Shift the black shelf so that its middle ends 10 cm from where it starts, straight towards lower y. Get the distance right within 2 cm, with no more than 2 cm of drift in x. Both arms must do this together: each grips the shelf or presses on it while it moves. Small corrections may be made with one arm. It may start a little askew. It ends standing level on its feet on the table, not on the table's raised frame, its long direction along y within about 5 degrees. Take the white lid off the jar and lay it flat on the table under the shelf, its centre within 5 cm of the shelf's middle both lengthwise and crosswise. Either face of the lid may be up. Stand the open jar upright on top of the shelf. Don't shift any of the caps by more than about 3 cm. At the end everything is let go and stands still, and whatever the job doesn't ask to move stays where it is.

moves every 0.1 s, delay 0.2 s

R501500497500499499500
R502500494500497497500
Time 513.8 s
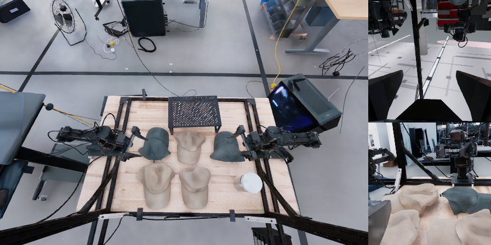C564 R558677307401498484483505599080 L452678302596500472528497596080

R506501487501493494500
R508503482502491491500
R511503476503488488500
R514502474504487487500
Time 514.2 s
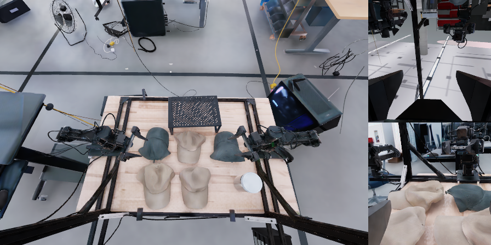C564 R559677303403503478478505597080 L452678302596500472528497596080

R517503474505487487500
R518504475505487488500
R520503478506487488500
R522503479507486488500
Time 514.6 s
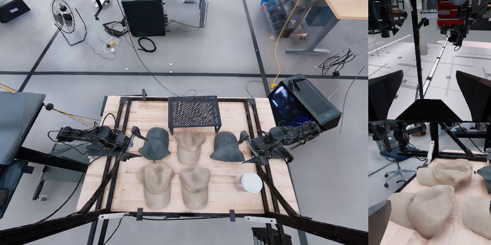C564 R565678293410521462462505592080 L452678302596500472528497596080

R524502482508486489500
R525501484508486490500
R526501487509487490500
R526501489509487491500
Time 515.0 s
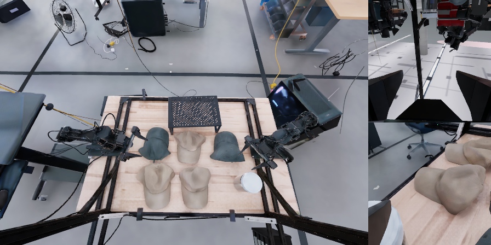C564 R573678285423538448445504584080 L452678302596500472528497596080

R527501492510486491500
R526501494510487492500
R517500497506492495500
R514502498506493496500
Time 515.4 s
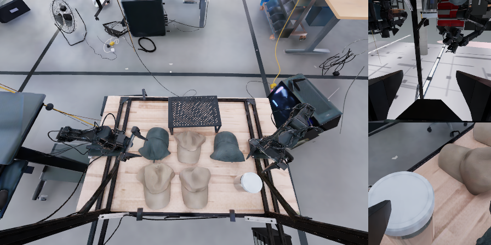C564 R583679281439554441431501572080 L452678302596500472528497596080

R514503498507492496500
R514502497506492496500
R509504497505495497500
R505506497504496498500
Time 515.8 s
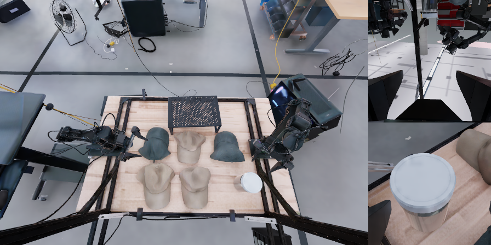C564 R589679279450562440423500564080 L452678302596500472528497596080

R503507497503497499500
R503506497502498499500
R502506497
R499505498
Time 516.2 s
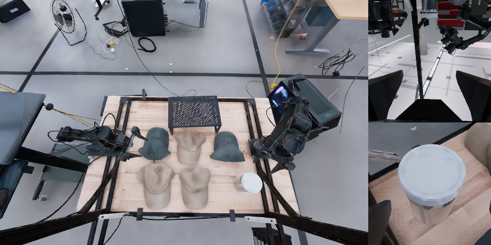C564 R591681278454566440420498560080 L452678302596500472528497596080

R498505497
R499505497
R500505498501499499500
R500503499
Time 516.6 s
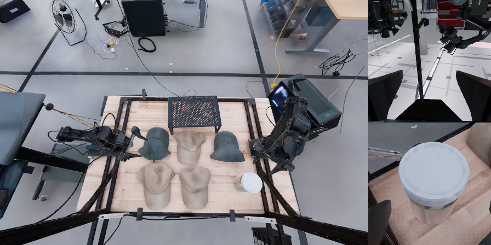C564 R591682277455566441420498560080 L452678302596500472528497596080

hold
hold
hold
R499506498
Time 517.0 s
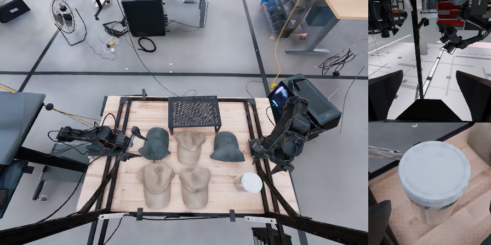C564 R591683277455567441419498559080 L452678302596500472528497596080

R498511497
R497522494
R496530492
R496531491
R495527493
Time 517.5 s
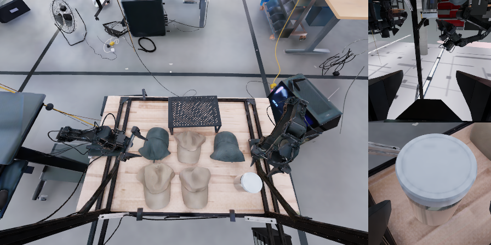C564 R590689275456567441419498559080 L452678302596500472528497596080

R496522495
R497517494
R497513494
R497511495
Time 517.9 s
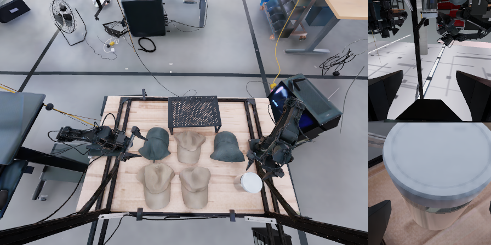C564 R588699272456567441419498559080 L452678302596500472528497596080

R498508496
R498505496
R497502496
R496501496
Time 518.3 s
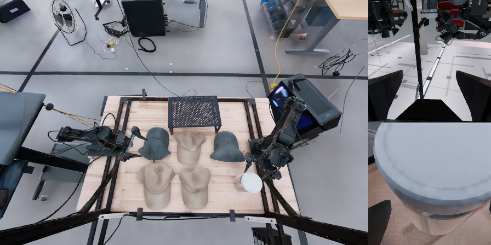C564 R587703270456567441419498559080 L452678302596500472528497596080

R497501496
R498501497
R498500497
R498500496
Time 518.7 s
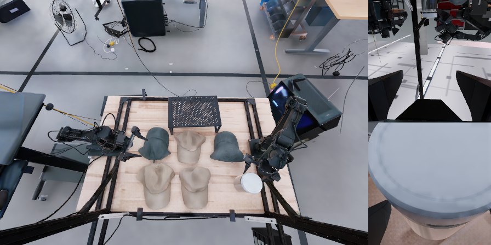C564 R586703268455567441419498559080 L452678302596500472528497596080

R499500498499500500488
R499500499500500500488
R500501500500500500489
R500501500500500500489
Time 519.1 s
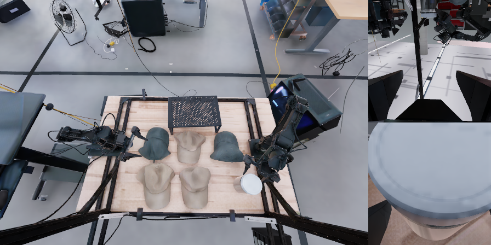C564 R585703267455567441419498559080 L452678302596500472528497596080

R500501501500500500489
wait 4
R500497500
R500493500
R499483501500502500490
R498475501499504500490
R497468502499506500490
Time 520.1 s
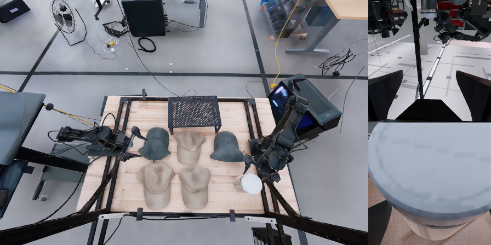C564 R585702268456569442419498559079 L452678302596500472528497596080

R497466503499508500490
R496463504499510501490
R496464504499510500490
R493467507500511500490
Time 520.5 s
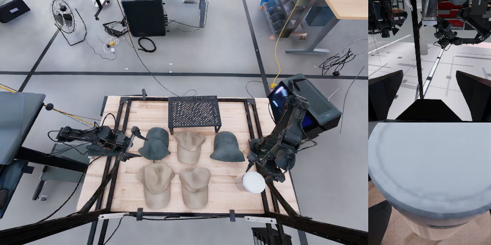C564 R585691269452569446425499566079 L452678302596500472528497596080

R490470511499512500490
R486477517499514501490
R483482521499515501490
R480486525500516500490
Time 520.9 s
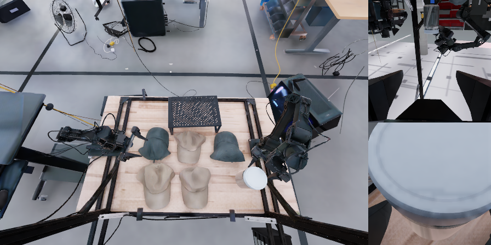C564 R582679273444569454436499577079 L452678302596500472528497596080

R478487526500517500490
R477488527499517501490
R478488526499517501490
R478488527500517501490
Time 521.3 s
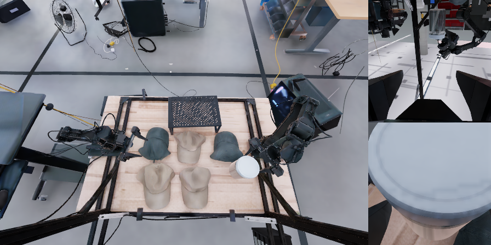C564 R574674283435569469456499590079 L452678302596500472528497596080

R478487527500517501490
R478488528500517500490
R478488527499516500490
R479488527499516501490
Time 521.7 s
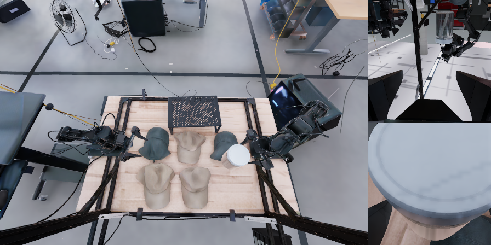C564 R566670294429569485478498598079 L452678302596500472528497596080

R479487527500517501490
R479488527500517501490
R478489527499517501490
R477491527499517501490
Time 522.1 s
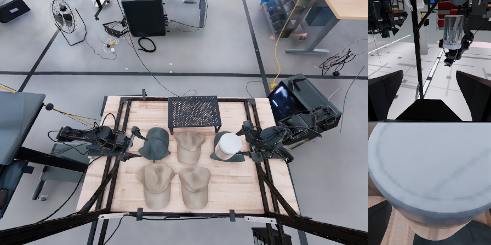C564 R558666305428569502501498600079 L452678302596500472528497596080

R478492528500517501490
R478494529500517501490
R478496529500517501490
R477497528500517501490
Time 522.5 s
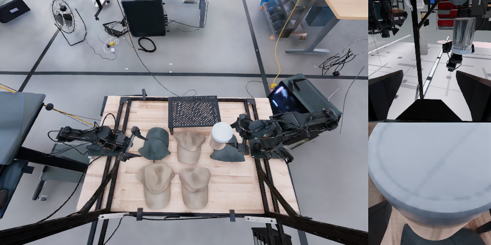C564 R550664316430569519524498597079 L452678302596500472528497596080

R477498528500517501490
R478497528500517502490
R478497528500517502490
R478497529500517501490
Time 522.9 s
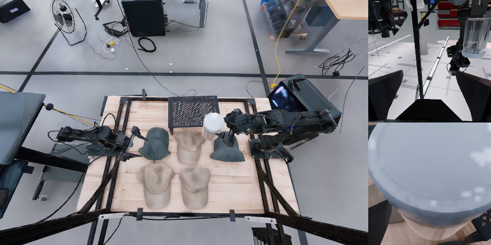C564 R542664328437569535546498589079 L452678302596500472528497596080

R478497529500517501490
R478497528500517501490
R478498528500517501490
R479498528500517501490
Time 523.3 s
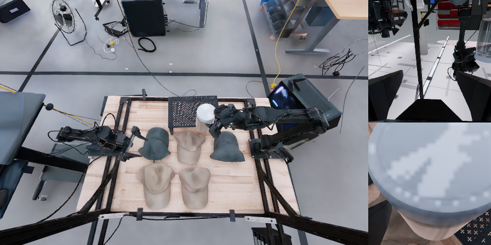C564 R534664339446569549565498576079 L452678302596500472528497596080

R479497528500517501490
R487497517500510501490
R489499515500509501490
R488501516500509501490
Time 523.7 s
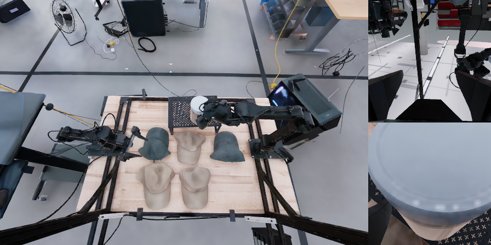C564 R526665349458569560581498559079 L452678302596500472528497596080

R488501514500508501490
R492503510500506501490
R494506507500504501490
R495506506500504501490
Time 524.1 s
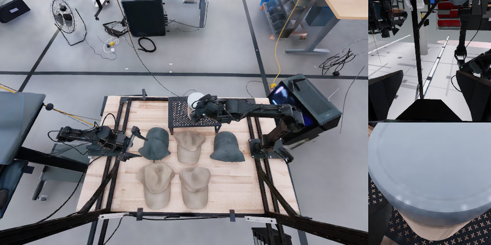C564 R522666354465569564587498550079 L452678302596500472528497596080

R497503505
R498504502
R499504501
R500504500
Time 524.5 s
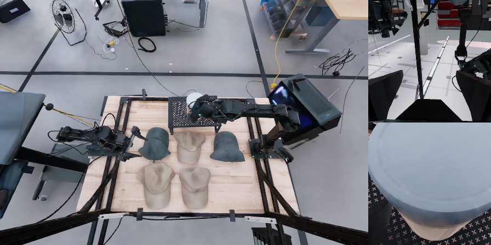C564 R521669356468569565589498546079 L452678302596500472528497596080

R500504500
R500505500
R500505500
R500505501
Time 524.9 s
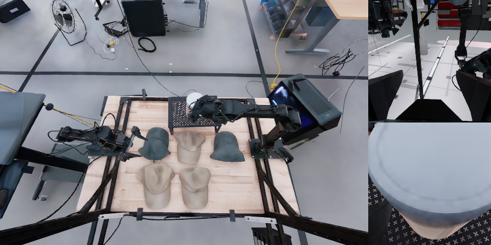C564 R521669356467568566589499546079 L452678302596500472528497596080

R500506500
R500506501
R500506500
R500505500
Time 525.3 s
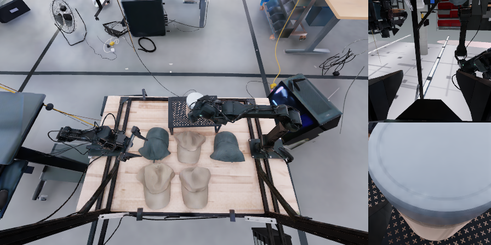C564 R521669357466567566589499546079 L452678302596500472528497596080

R500505500
R500505500
R500505500
R500505500
R500505500
R500505500
R500505500
R500505500
R500505500
R500505500
R500505500 L500499500
R500505500 L501497501501500501500
R500505500 L502493502
R500505500 L504489502503500502500
R500505500 L506487503504500503500
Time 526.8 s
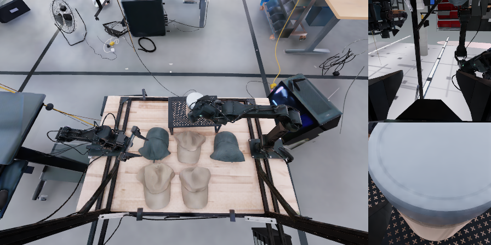C564 R521669357466566567589499546079 L452677302596501472528496596080

R500505500 L508483504504500502500
R500505500 L511481505504501503500
R500505500 L515480507504501504500
R500505500 L520479509504501504500
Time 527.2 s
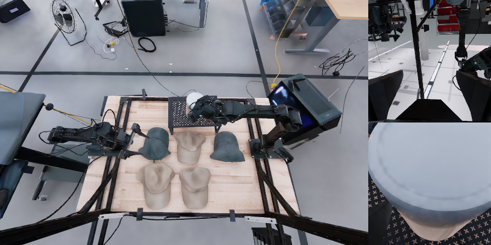C564 R521670357466566567589499546079 L455672304596506472528493596080

R500505500 L524479512504501504500
R500505500 L528480516503501504500
R500505500 L531481520502501504500
R500505500 L534485525502502505500
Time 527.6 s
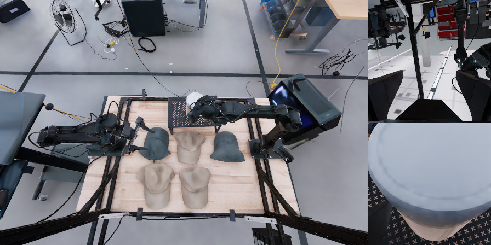C564 R521670357466566567589499546079 L463664308595513472530489595080

R500505500 L536488530502502504500
R500505500 L537491535501501504500
R500505500 L536494540500501503500
R500505500 L534498545500501502500
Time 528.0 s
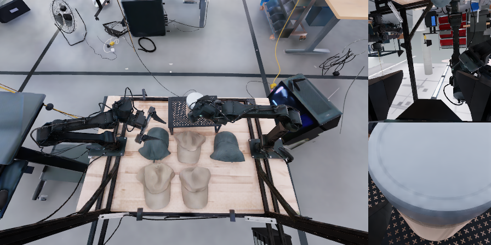C564 R521670357466566567589499546079 L477660319593521470532490594080

R501505501 L531504547499502502500
R500505500 L528508549
R500505500 L524511550498501501500
R500505500 L519512548
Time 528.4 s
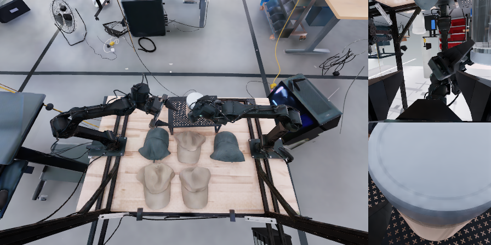C564 R521670357466566567589499546079 L491660337592524468534493594080

R501505500 L515513545498501500500
R500505500 L511514542
R500505500 L507513536499501499500
R500505500 L504511530499500499500
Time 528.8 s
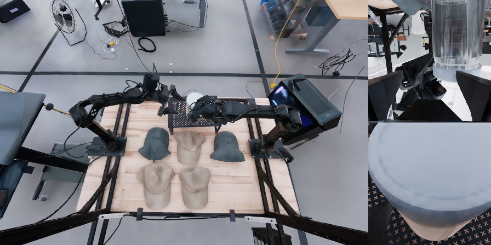C564 R521670357466566567589499546079 L498666356591524467535496594080

R500506500 L502509521
R500505500 L502505512
R500505500 L501502504
R500505500
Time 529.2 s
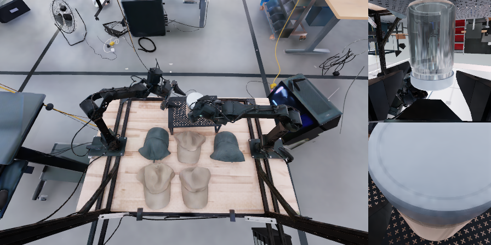C564 R521670357466566567589499546079 L499670367592522467535497594080

R501505500
R500505500
R500505500
R500505500
R500505500
R500506500
R500505500
R500505500
R500505500
R500505500
R500505500
R500505500
R500505500
R500505500499500499514 L502500500
R500505500 L505500499
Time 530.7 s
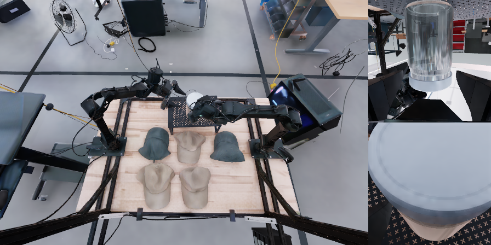C564 R521670357466566567589499546079 L499670368592522466535497594080

R501504498 L509501497
R502499497 L511501497
R503493494503501502500 L512501497
R504491493506502503500 L512501498
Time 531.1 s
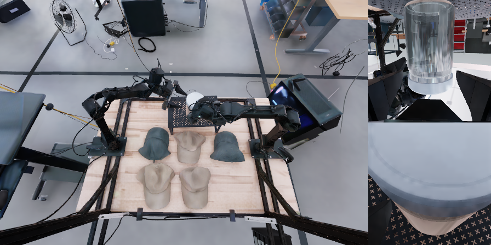C564 R521672356468569565589498546079 L502671367591522466535497593080

R503489493511503506500 L512501496
R502488496514504508500 L512502495499500500500
R502488496515505508500 L512501496
R502489497514504507500 L510500497
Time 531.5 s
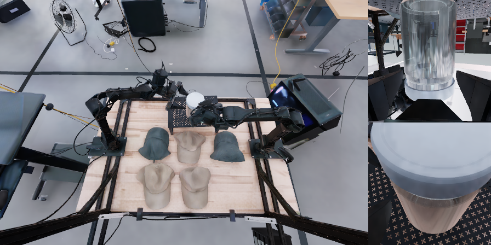C564 R522669353466560573590498544079 L507671366591522466535497594080

R502491498511503506500 L507499498
R501492498509503505500 L505500498
R501492498508503504500 L504500499
R501492498508502504500 L502500499
